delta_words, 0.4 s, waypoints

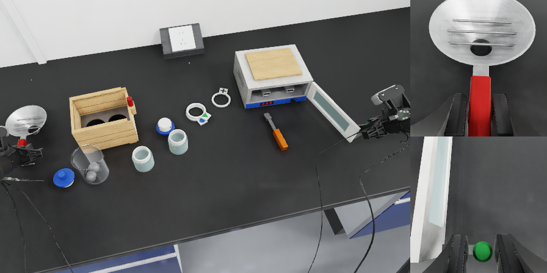R 450 703 521, -29 81 50, 86 0 50, 20. L -502 732 462, -12 62 77, 99 0 15, 16. Camera 778, 0 82 57, 100 0 0

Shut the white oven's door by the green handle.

R left 11 up 2 near 9 cw 1 close 20 L close 16
